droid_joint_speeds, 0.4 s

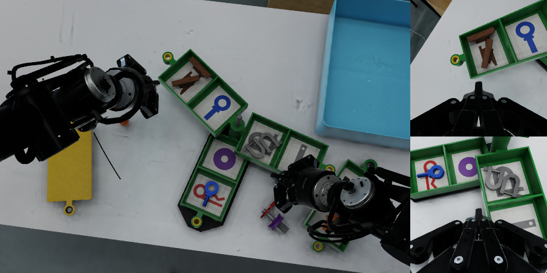R joints 78 -37 -28 95 84 -14 0, 350 -133 67, 25 44 -86, 87 -50 0, 0. L joints -97 20 33 -69 -97 24 7, 501 141 139, 43 -25 -87, -81 -54 -24, 0. Camera 174 -2 1019, 25 3 -97, 11 -99 0

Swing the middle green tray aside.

[0.01, -0.02, -0.01, -0.08, -0.03, 0.02, -0.11, 1.00, 0.00, 0.00, 0.00, 0.00, 0.00, 0.00, 0.00, 1.00]
